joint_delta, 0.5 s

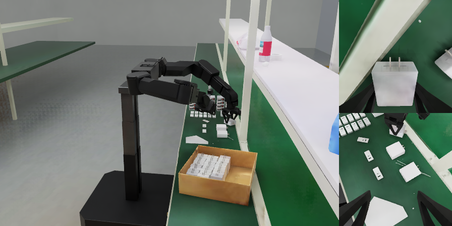R joints -97 44 113 -123 -90 -16 30, 497 -63 170, 31 59 -75, 88 -47 0, 72. L joints 84 -29 -111 70 91 -6 -66, 638 182 27, -1 0 -100, -74 -67 1, 53. Torso joints 117. Base. Camera 523 -1835 807, -14 93 -34, 99 15 0

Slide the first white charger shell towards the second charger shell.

L500497500448425269530460
